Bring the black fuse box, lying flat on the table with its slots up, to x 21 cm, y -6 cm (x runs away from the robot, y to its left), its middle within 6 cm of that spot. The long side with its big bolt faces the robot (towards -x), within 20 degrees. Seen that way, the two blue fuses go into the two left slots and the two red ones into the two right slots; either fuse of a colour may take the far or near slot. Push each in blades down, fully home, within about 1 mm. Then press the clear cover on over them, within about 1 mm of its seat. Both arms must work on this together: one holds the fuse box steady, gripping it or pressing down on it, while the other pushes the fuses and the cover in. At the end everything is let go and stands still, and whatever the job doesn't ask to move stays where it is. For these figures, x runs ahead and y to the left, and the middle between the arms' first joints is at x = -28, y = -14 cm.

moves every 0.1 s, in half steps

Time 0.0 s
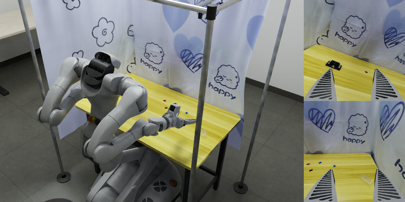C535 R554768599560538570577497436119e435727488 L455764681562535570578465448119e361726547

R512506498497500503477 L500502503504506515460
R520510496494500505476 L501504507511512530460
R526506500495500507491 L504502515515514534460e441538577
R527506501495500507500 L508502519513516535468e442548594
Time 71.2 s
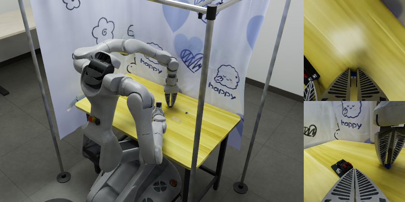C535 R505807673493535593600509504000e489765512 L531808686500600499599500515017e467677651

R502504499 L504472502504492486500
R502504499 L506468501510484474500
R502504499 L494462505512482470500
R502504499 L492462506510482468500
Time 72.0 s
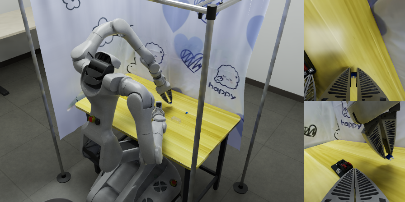C535 R505807673493535593600509504000e489765512 L529799685539591515584458533017e452651659

R502504499 L484486500505482468500
R502504499 L484488500505482468500
R502504499 L482494497502482467500
R502504499 L482498497499484467500
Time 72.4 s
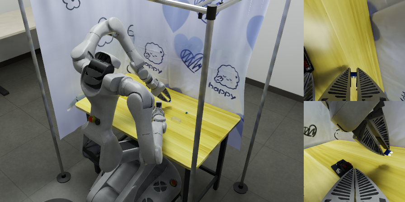C535 R505807673493535593600509504000e489765512 L528796685556579523569439539017e445651665

R502504499 L483502495499484467500
R502504499 L486502496499484467500
R502504499 L486506496497486468500
R502504499 L491506495496488467500
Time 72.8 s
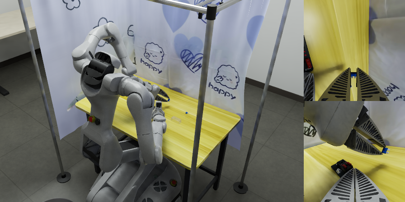C535 R505807673493535593600509504000e489765512 L525795686573561531545423545017e438663674

R502504499 L494506492464464465500
R502504499 L494510492428444466500
R502504499 L498502501418436463500
R502504499 L496500511418432463500
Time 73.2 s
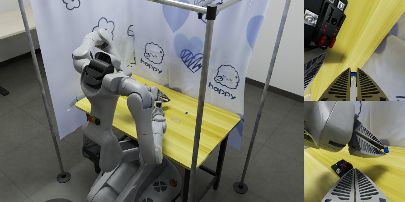C535 R505807673493535593600509504000e489765512 L525796683576557532502449586017e424675683

R502504499 L495504509417432465500
R502504499 L492506506417434465500
R502504499 L493506504417436465500e421576508
R502504499 L493506504417434465500e429576501
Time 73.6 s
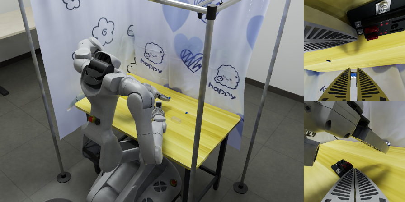C535 R505807673493535593600509504000e489765512 L526795683576557533454510588017e408689686

R502504499 L485514504417434465500
R502504499 L487514500417436465500
R502504499 L488512502418436466500
R502504499 L490510500418434466500
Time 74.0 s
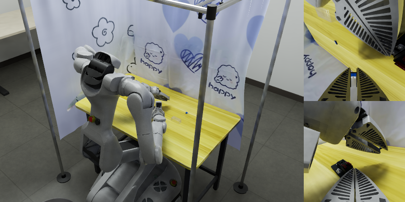C535 R505807673493535593600509504000e489765512 L526795683575557533434566536017e399701684

R502504499 L489514499418436469500
R502504499 L487516497418438469500
R502504499 L486518496419436468500e456566474
R502504499 L485522491423442470500e453570468
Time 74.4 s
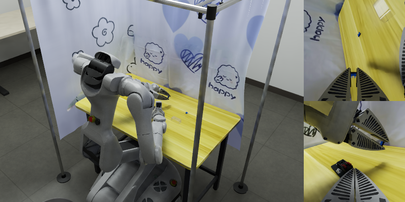C535 R505807673493535593600509504000e489765512 L528792685575556534456582464017e392711681

R502504499 L478538482449464485500
R502504499 L479534484445462483500
R502504499 L492514494425444471500
R502504499 L489524486415438469500
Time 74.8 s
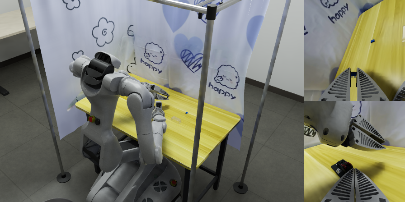C535 R505807673493535593600509504000e489765512 L527792686575557534490561421017e385722674

R502504499 L486532480411436467500e457598429
R502504499 L488532482411436467500e462608415
R502504499 L487542472411440467500
R502504499 L480528475453458471500
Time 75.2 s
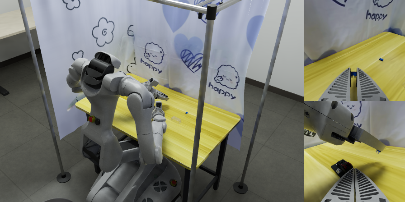C535 R505807673493535593600509504000e489765512 L525793686575557535538506408017e377740660

R502504499 L469516484495472478500
R502504499 L449502488510478481500
R502504499 L433496490510480481500
R502504499 L448504491505488488500
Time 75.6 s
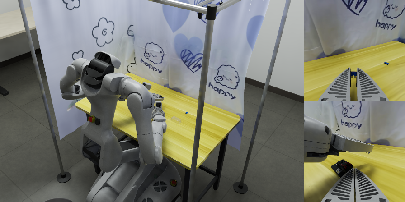C535 R505807673493535593600509504000e489765512 L517792686575544549552505415017e368744649

R502504499 L447504492505490488500
R502504499 L436494501510486484500
R502504499 L436500498507488486500
R502504499 L442508498505490488500e459498453
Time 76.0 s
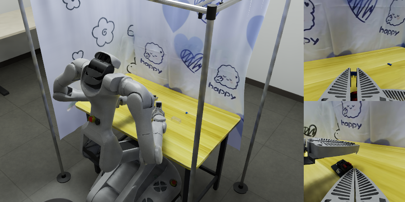C535 R505807673493535593600509504000e489765512 L505790685575531558560504420017e359743641

R502504499 L446508503509490485500e468504451
R502504499 L452514495504490486500
R502504499 L466512497502492490500
R502504499 L474512500504492489500
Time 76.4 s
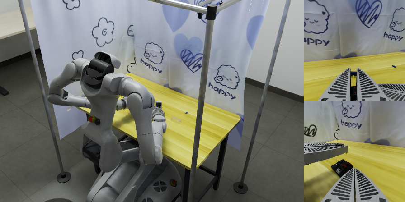C535 R505807673493535593600509504000e489765512 L497791685574521564565502424017e355744634

R502504499 L477514501507492486500
R502504499 L480516501507492486500
R502504499 L484512503507494489500
R502504499 L491508505503496495500
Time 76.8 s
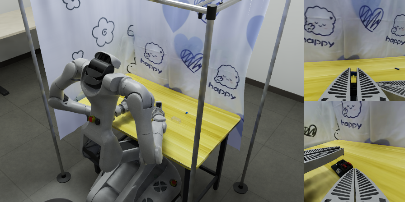C535 R505807673493535593600509504000e489765512 L493793685572512568568500427017e356748629

R502504499 L495510504
R502504499 L498510501
R502504499 L501512502
R502504499 L501512502
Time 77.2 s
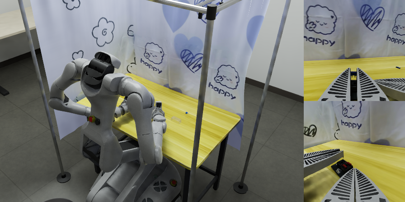C535 R505807673493535593600509504000e489765512 L493795685572512569569500428017e357749628

R502504499 L501508502
R502504499
R502504499
R502504499
R502504499
R502504499
R502504499
R502504499
R502504499
R502504499
R502504499
R502504499
R502504499
R502504499
R502504499 L500504500
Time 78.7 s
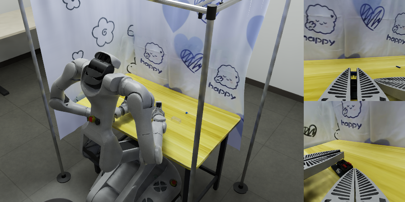C535 R505807673493535593600509504000e489765512 L493796685572512568569500428017e357750628

R502504499 L500508500498500501500
R502504499 L499510498
R502504499 L499510498
R502504499 L500510500
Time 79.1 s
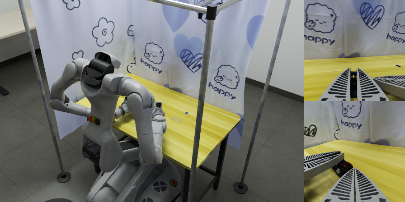C535 R505807673493535593600509504000e489765512 L493797685572512568569501427017e358750628

R502504499 L500508500
R502504499 L500508500
R502504499 L500510500
R502504499 L500510500
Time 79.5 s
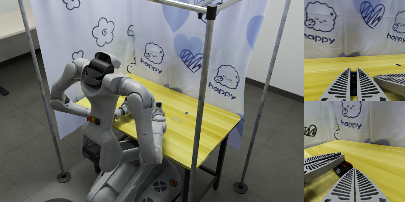C535 R505807673493535593600509504000e489765512 L493799685572512568569500428017e358750628

R502504499 L499510498
R502504499 L499510498
R502504499 L502510499
R502504499 L500510497
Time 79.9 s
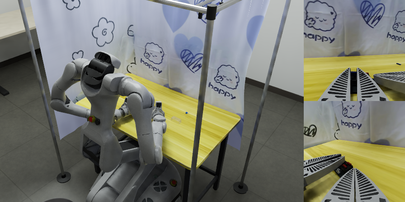C535 R505807673493535593600509504000e489765512 L493800685572512568569500428017e359751627

R502504499 L499512498
R502504499 L499510498
R502504499 L499506498
R502504499
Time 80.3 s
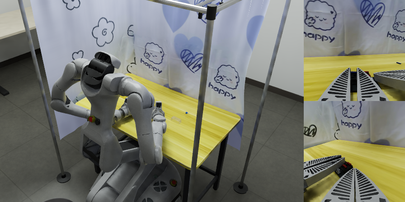C535 R505807673493535593600509504000e489765512 L493801685572512568569500428017e359751627

R502504499
R502504499
R502504499
R502504499
R502504499
R502504499
R502504499
R502504499
R502504499
R502504499
R502504499 L500502500500500500514
R502504499 L500502500500500500507
R502504499
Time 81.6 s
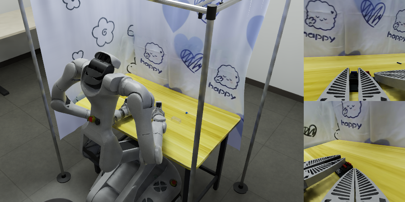C535 R505807673493535593600509504000e489765512 L492801685572512569569500428024e359751627

R502504499
R502504499
R502504499
R502504499 L502484499
R502504499 L502466499
R502504499 L505464503498516501512
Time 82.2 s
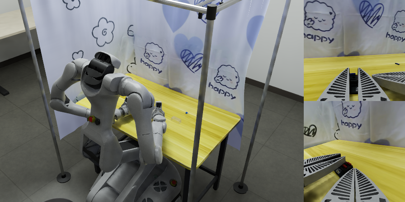C535 R505807673493535593600509504000e489765512 L493799684574513566567500426026e358749629

R502504499 L511470507497532500512
R502504499 L520472509498536504507
R502504499 L533468512499536506500
R502504499 L553466511499536508500
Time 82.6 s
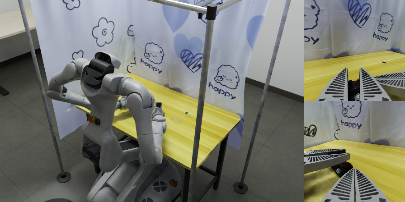C535 R505807673493535593600509504000e489765512 L498796685586518547548499412035e353738640

R502504499 L565466514498536510500
R502504499 L573468510499532511500
R502504499 L576470510502526512500e530486543
R502504499 L565472506499520508500e528498531
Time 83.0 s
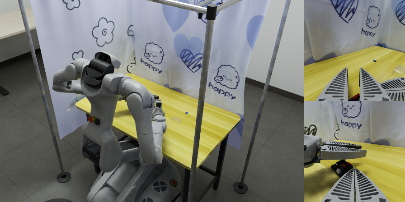C535 R505807673493535593600509504000e489765512 L512793685593529523525499403035e359732653

R502504499 L565474504499518508500
R502504499 L573478497499518511500
R502504499 L578478498500518513500
R502504499 L579478495500518513500
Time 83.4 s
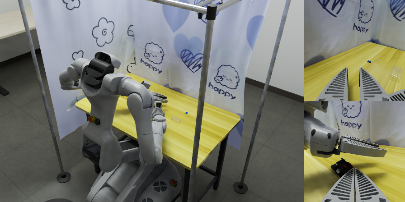C535 R505807673493535593600509504000e489765512 L526793682592539509511499401035e368733659

R502504499 L577482494500516516500
R502504499 L579482492500514516500
R502504499 L555476501502508506500e552510519
R502504499 L554480497502506509500e556508518
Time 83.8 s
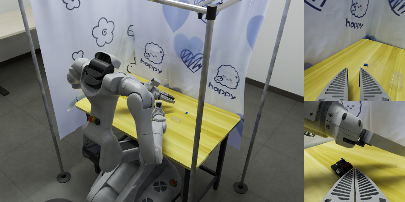C535 R505807673493535593600509504000e489765512 L538793679587549501502499400035e381734666

R502504499 L561500483501510517500
R502504499 L574490480502512519500
R502504499 L551480499505506509500
R502504499 L550484495503506510500
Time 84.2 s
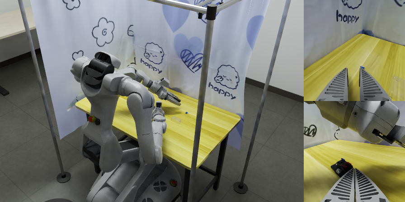C535 R505807673493535593600509504000e489765512 L548795674580560495495498400035e397733670

R502504499 L556504480504508520500
R502504499 L564492481505508519500
R502504499 L567488481505508522500
R502504499 L560496479505508525500
